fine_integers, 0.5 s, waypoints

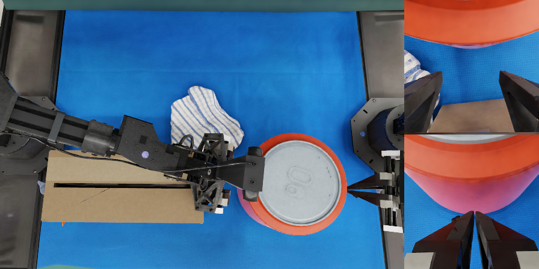R -140 -302 146, 7 70 -71, 99 -11 -1, 0. L -113 -42 128, -5 -46 -88, -99 12 -1, 51. Camera -164 10 793, 21 1 -98, 1 -100 -1
-13964,-30238,14581,-18708,-16745,-7543,0,-11300,-4212,12769,18241,-20564,4630,5060

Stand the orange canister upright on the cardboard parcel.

-13901,-29790,14512,-18701,-16735,-7569,0,-11386,-4925,13419,18192,-20421,4680,5060
